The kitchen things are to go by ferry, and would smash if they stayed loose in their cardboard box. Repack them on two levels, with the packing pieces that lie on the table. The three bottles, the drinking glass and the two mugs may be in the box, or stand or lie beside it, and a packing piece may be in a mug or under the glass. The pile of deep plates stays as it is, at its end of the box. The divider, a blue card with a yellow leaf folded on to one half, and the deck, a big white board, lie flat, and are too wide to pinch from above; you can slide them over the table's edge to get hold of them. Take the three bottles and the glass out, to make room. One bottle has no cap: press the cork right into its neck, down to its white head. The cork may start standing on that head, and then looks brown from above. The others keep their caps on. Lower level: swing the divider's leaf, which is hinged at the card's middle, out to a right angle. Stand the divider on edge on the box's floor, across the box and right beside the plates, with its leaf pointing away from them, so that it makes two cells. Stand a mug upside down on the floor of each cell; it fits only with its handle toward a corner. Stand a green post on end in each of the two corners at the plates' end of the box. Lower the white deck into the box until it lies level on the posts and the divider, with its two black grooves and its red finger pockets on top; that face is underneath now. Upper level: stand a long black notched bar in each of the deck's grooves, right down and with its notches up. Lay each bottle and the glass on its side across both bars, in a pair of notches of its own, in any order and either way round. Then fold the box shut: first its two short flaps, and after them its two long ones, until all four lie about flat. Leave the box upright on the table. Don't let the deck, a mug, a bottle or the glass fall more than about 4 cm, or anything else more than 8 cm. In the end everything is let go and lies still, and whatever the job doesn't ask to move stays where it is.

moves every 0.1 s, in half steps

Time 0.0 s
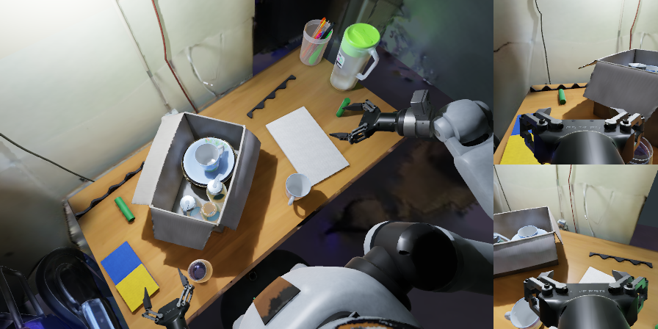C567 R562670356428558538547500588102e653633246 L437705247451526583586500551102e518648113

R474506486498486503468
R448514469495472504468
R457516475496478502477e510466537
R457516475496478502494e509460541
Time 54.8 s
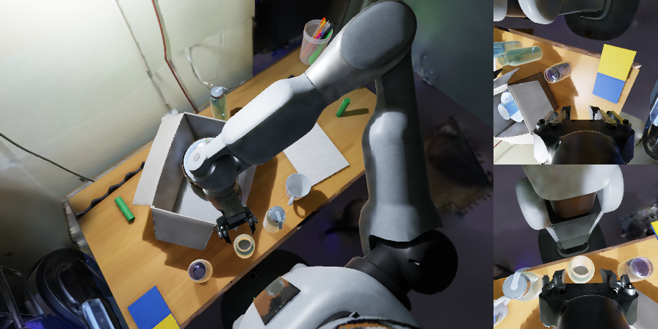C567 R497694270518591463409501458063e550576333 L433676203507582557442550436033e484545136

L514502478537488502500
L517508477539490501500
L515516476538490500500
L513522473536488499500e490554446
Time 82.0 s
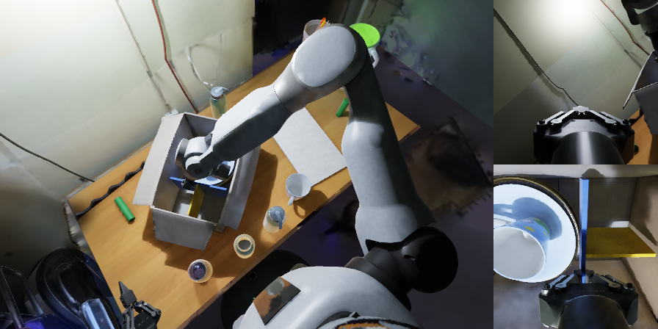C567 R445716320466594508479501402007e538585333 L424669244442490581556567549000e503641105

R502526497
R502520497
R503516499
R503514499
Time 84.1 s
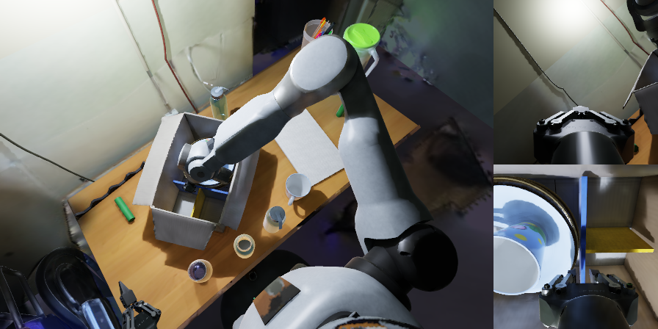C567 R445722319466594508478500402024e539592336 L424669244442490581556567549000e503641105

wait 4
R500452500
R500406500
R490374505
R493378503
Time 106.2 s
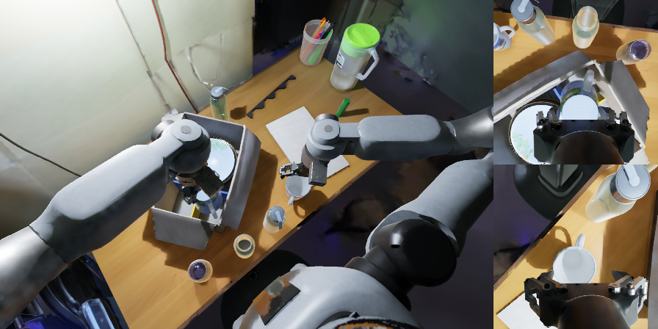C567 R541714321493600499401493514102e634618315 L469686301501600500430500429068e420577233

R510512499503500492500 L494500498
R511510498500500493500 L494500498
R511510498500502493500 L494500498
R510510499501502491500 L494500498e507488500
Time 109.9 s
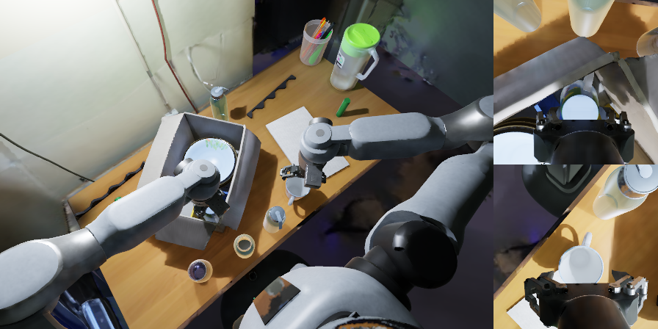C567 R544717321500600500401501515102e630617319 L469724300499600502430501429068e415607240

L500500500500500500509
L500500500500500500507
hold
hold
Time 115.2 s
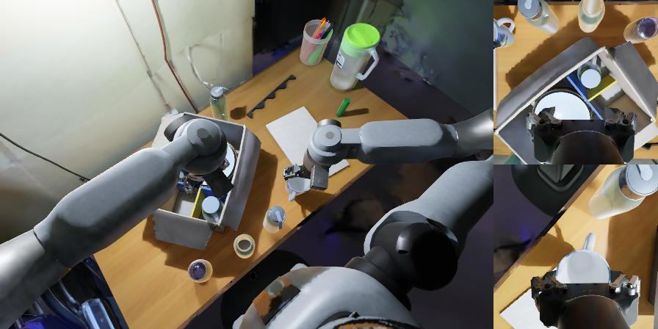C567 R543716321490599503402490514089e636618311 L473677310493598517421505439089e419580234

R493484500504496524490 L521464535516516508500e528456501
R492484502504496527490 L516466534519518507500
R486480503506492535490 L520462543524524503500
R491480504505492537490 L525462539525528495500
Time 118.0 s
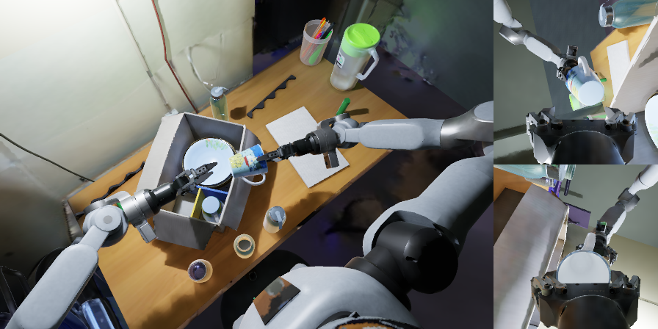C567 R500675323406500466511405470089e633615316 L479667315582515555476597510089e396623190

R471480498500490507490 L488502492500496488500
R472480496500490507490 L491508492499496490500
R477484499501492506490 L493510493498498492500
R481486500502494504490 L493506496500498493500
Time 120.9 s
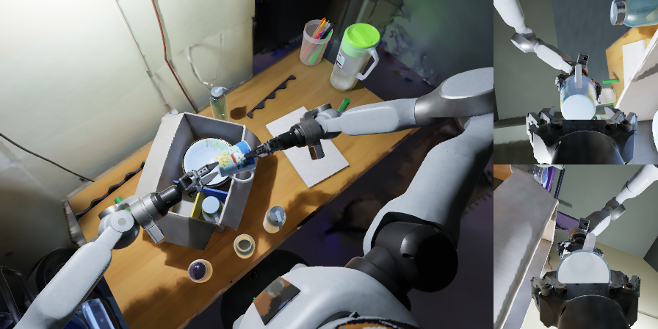C567 R491669322410494457521407470089e618609328 L482669317582502557490599511089e397625195

L515500510
L513500509
L513500509
L513500509
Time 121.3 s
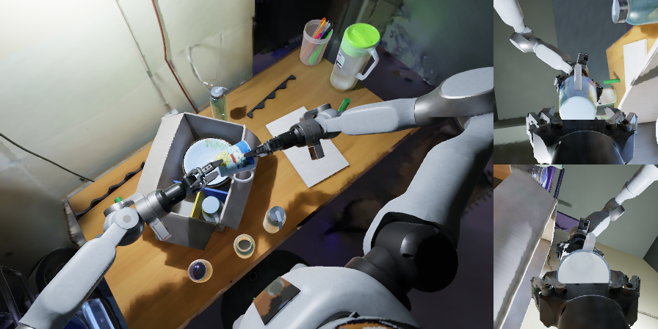C567 R491669322410494456521407470089e618609328 L484670319582502557490599511089e397625198

L508498505e501492513
L503498502e499490509
hold
hold
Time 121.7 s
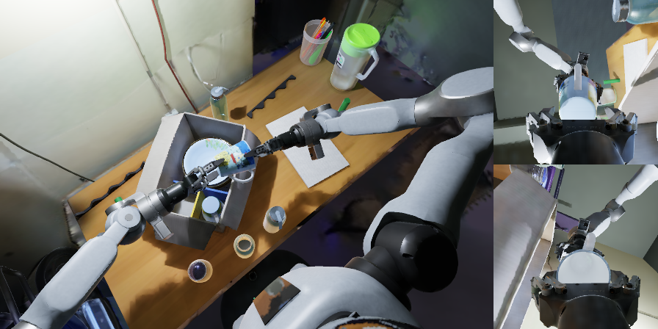C567 R491669322410494456521407470089e618609328 L485670319582502557490599510089e397624199

hold
hold
L502500501501500498460
L502500501501500498460
L500502500500500500460
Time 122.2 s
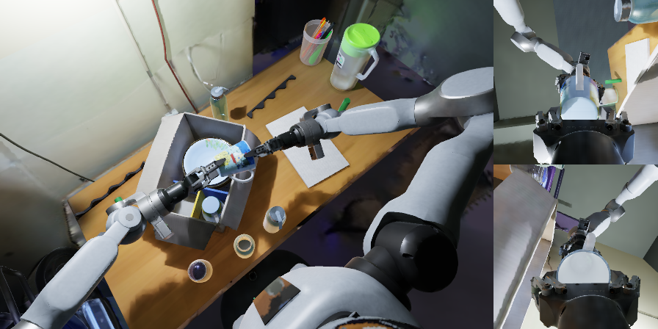C567 R491669322410494457521407470089e618609328 L485669319582501557491599511069e397625199

L498502499499500502460
L498502499499500502460
L500504500500500500460
L500504500
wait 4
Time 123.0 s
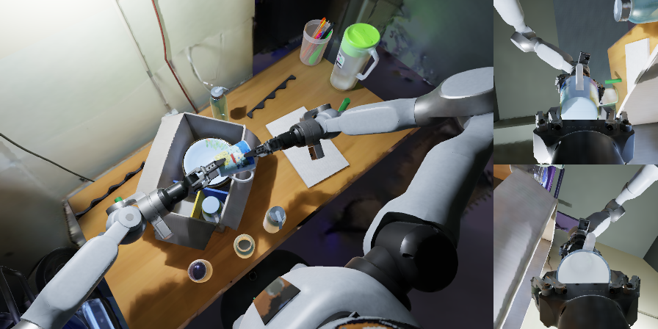C567 R491669322410494457521407470089e618609328 L485669319582501557491599511069e397625199

R501500498500500500515
R501500498500500500515
R500500500500500500512
hold
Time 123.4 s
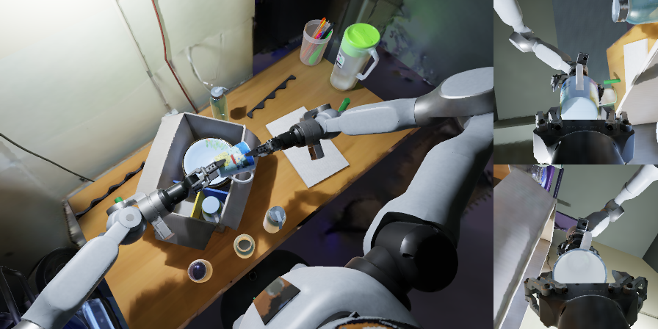C567 R491668322410493456521407471102e619609328 L485670319582502557490599511069e397625199

L500496500
L500496500
L500496500
L500496500
L500496500
R527504513
R554506527503500499500
R557506534
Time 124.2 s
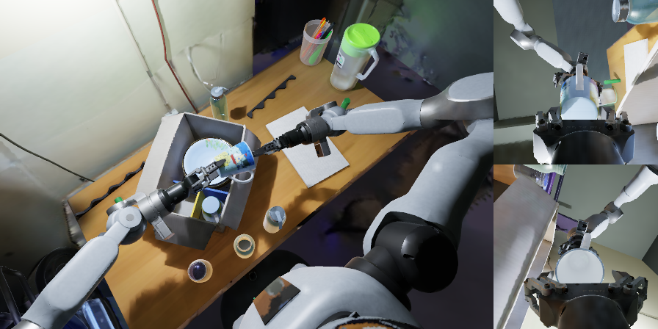C567 R498669325410494456521407470102e623610325 L485670319582502557491599511069e397624198

R540504530508504495500 L471500493495492504490
R530502527513506491500 L440502486487486509490
R528496527514506493500 L428504483486484510490
R518494516508504498500 L461502487492490505490
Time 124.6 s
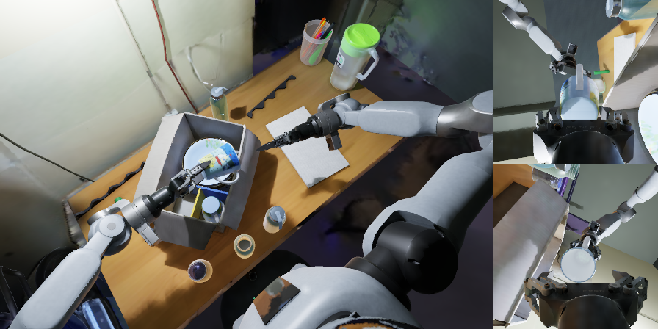C567 R504671329409502458515409462102e631613318 L474670317577510563485599503069e396621190

R515496514506510490500 L463504484487492513490
R521500516508518479500 L448508481479492525490
R519482519508522484500 L446496487481494530490
R515480517507522485500e544556412 L467498488480498532490
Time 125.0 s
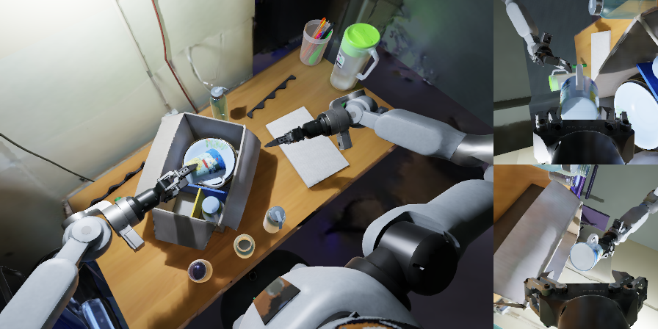C567 R509672334406518471496410456102e644628299 L463672314569533565467594487069e396612182

R516484512502520482500e529520436 L477498488480500532490
R517496506495520478500 L478496490481500533490
R509496501496512488500 L482498491481502533490
R503496492 L487498491481502533490
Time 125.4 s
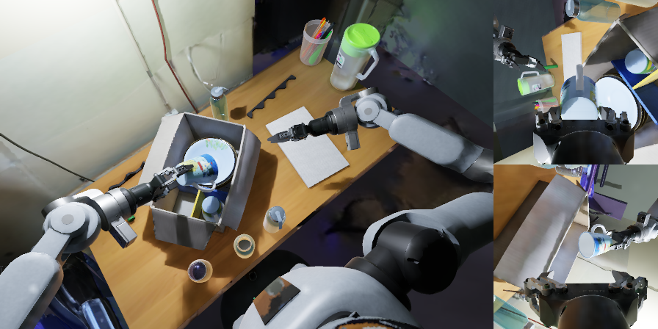C567 R511670337406528482482411459102e648630290 L458671312558558558446580474069e397601183

R502502494e501470510 L484500492480502535490
R500502496e500464512 L483498494480502535490
R499506494 L482498495480502532490
R500504496 L480500494480502532490
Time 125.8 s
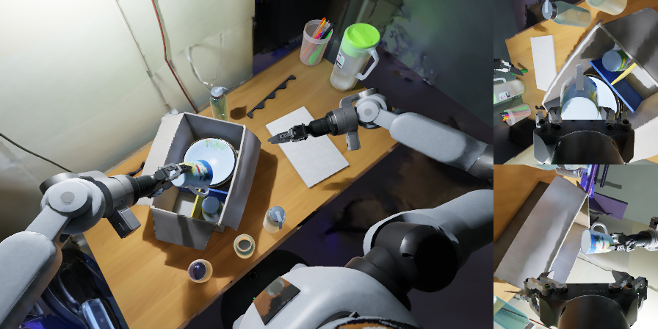C567 R511671336406528482481411459102e648626291 L455671310542578547428560464069e400590190

R499500497 L474500495480502535490
Re497482508 L474498495480502535490e523456550
Re498478511 L474498495480502535490e525458554
R500504496 L475496498480502535490
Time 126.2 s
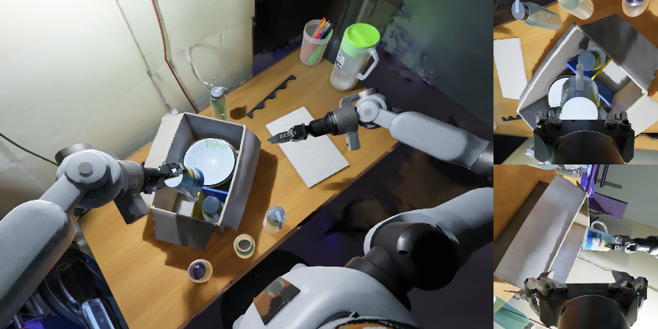C567 R511671336406528482481411459102e648623292 L451671309521592532416534459069e406580201

L474494500482502536490
L471498498482500536490
L470516495482500531490
Re497482508 L468532494482500531490e528492560
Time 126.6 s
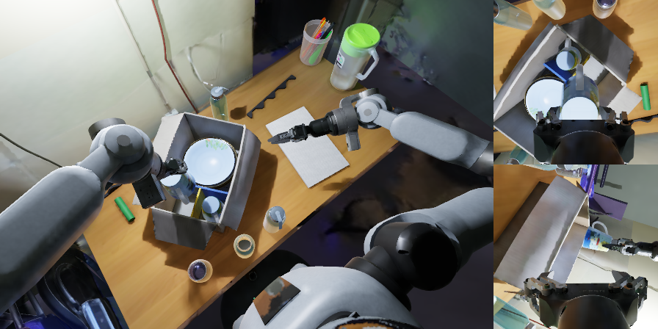C567 R511671336406528482481411459102e648623292 L448671308502598521410511458069e413571212

Re496480510 L474544493488498519490e506516539
R499502497 L489542498
L489534498
L492530497
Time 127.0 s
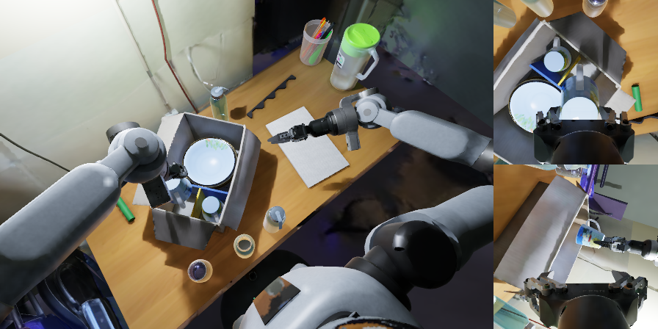C567 R511671336406528482481411459102e648621293 L444680307494598516410502457069e413574218

L492526497
L492522497
L492518497
L493514496
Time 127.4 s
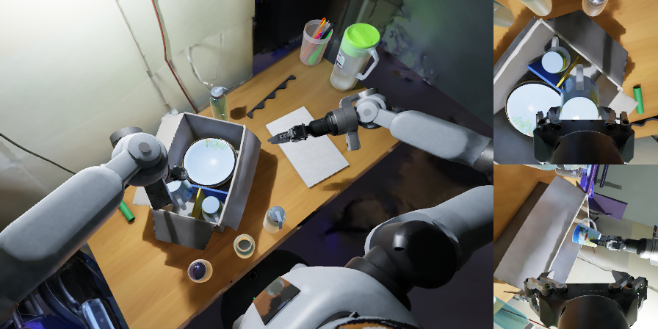C567 R511671336406528481481411459102e647620293 L444683307494598516410502457069e413576219

L492514497
L494514498
L494514498
Re498490506 L494512498
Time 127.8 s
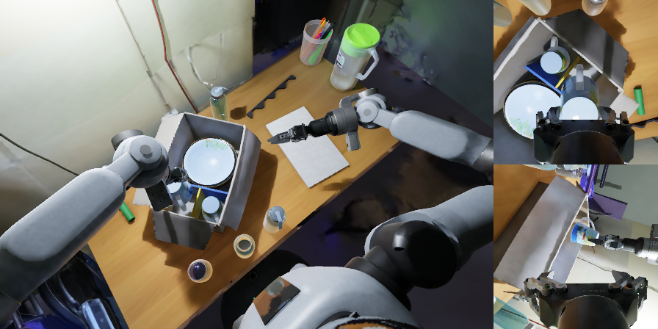C567 R511671336406528481481411459102e647620293 L444685307494598516410502457069e412577219

Re498490506 L494508498
L494504498
L494504498
L494504498
L497502498
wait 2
L496502500
L496502500
hold
L490512496
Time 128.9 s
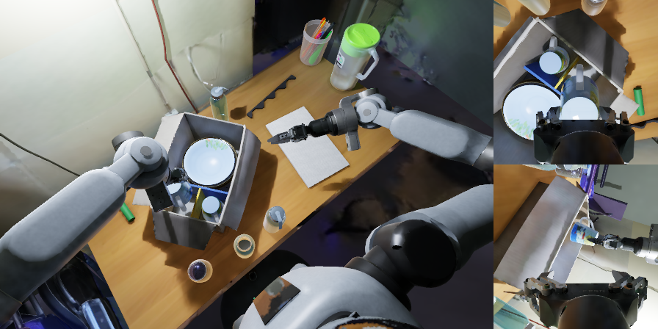C567 R511671336406528481481411459102e647619293 L443686306494598516410501457069e412578219

L483524494501500498490
L490542494
L498554496
L504558498
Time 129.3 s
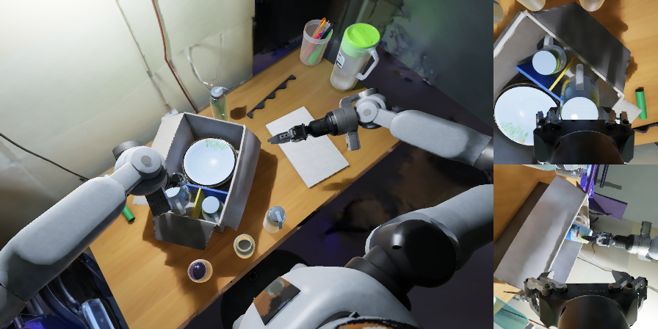C567 R511671336406528481481411459102e647619293 L441693306495598517410503457069e410581219

L501558498
L501556498e490540512
L500556500e490542512
L502554501
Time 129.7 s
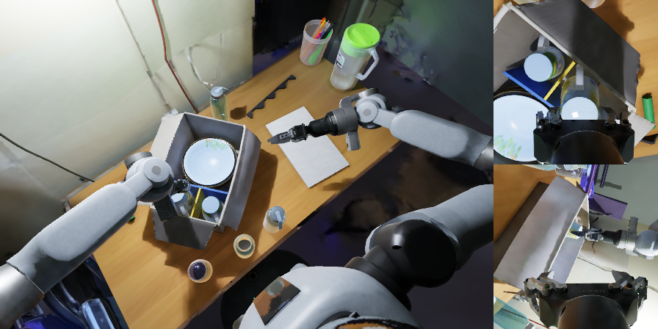C567 R511671336406528481481411459102e647619293 L441707306495598517410502457069e408590223

L499552502
L500532500
L498530499
L500532504
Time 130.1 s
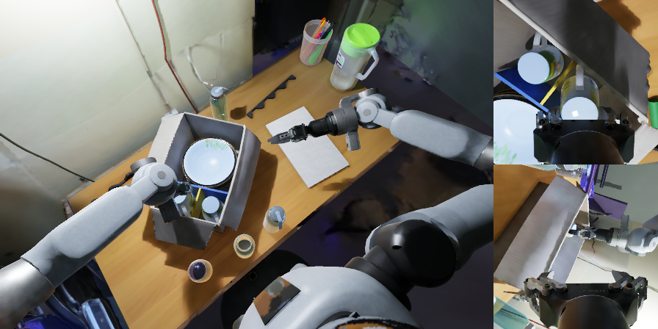C567 R511671336406528481481411459102e647619293 L441714306495598517410503457069e408594225

L500536500
L500520500e494520501
L496514502e494518498
L499516502
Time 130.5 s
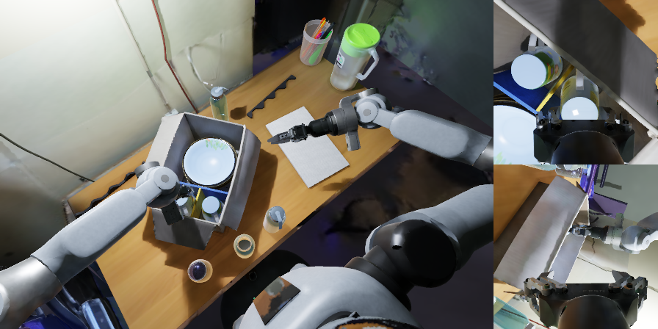C567 R511671336406528481481411459102e647619293 L441719306495598517410502457069e407598226

L499516502
L501514503
L499514502
L499516502
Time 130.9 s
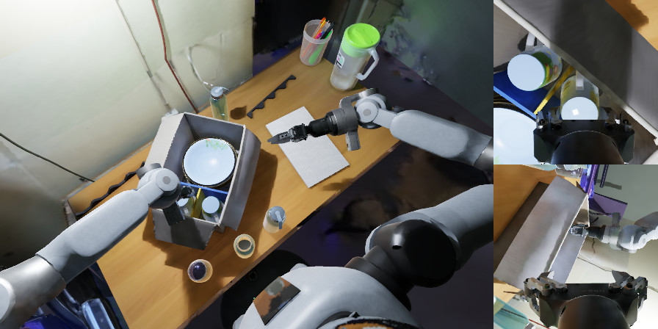C567 R511671336406528481481411459102e647619293 L441722306495598517410503457069e407600227

L499516502
L499508502
hold
hold
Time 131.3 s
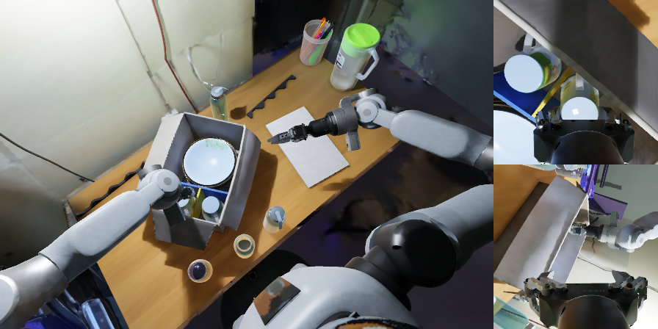C567 R511671336406528481481411459102e647619293 L441724306495598517410503457069e407601227

hold
L499500502500500500514
L500500500500500500509
L500500500500500500507
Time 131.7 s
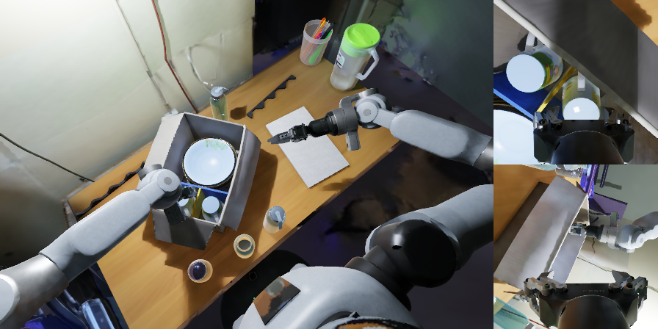C567 R511671336406528481481411459102e647619293 L442723306496598517410503457075e407601227

L496500500
L496500500
L496502500
L496462500
L497424498
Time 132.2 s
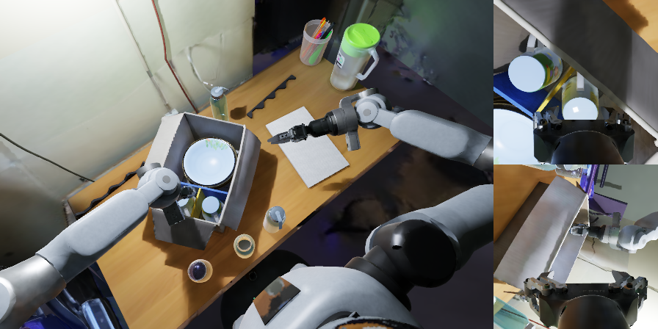C567 R511671336406528481481411459102e647619293 L442719305495599516410503456076e407598226

L501402506
L505406503
L508408503e497470472
L509408501e497474472
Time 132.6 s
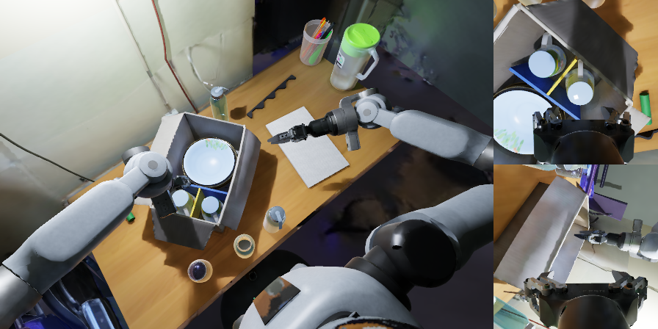C567 R511671336406528481481411459102e647619293 L442699306494598516410502456076e408589221

L511410502
L510408504
L504446500
L502484501
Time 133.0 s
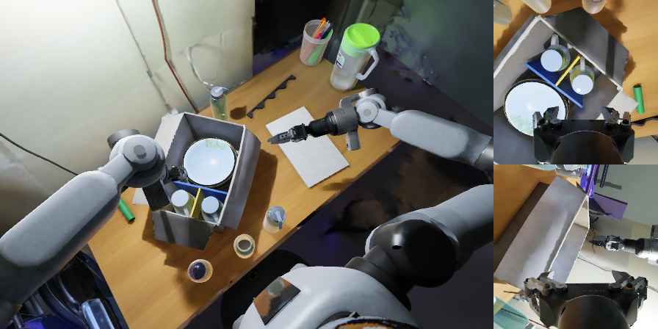C567 R511671336406528481481411459102e647619293 L443684307494598517410503457076e409583218

L500504496
L502506497
L502506497
L503504495
L502504497
L502504497
L502504497
L502504497
L502504497
L502504497
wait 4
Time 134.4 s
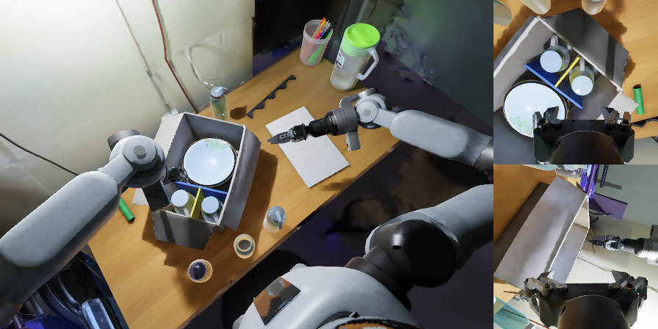C567 R511671336406528481481411459102e647619293 L443685307495598517410503457076e408583217

L472502496502498501466
L439502494503494502466
L431502494502490501475
L433502497502490501493
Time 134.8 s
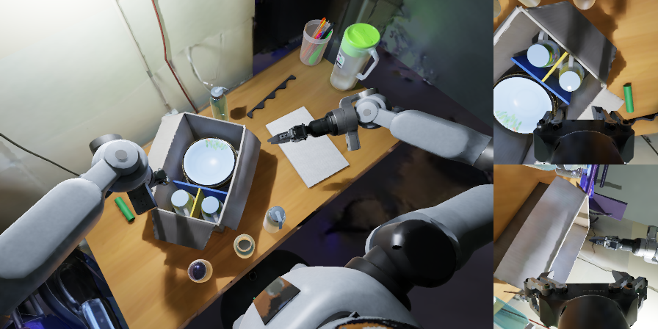C567 R511671336406528481481411459102e647619293 L432686305493598518412502453043e406585212

L428504497502490504500
L429504495502490504500
L433506497502490501500
L428506497502490501500e486524474
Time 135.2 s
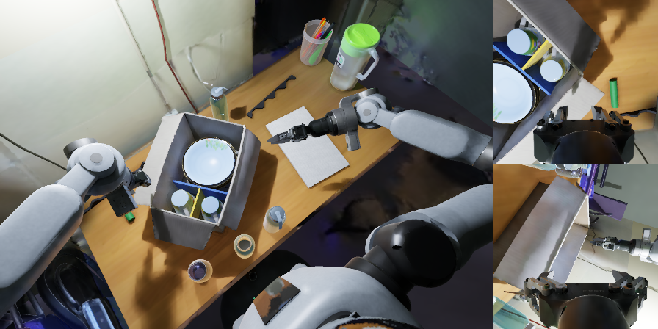C567 R511671336406528481481411459102e647619293 L418687304490598518415501448043e404587208

L429506495503490502500e486522474
L435514498503490502500
L435522498503492502500
L437528495502492501500
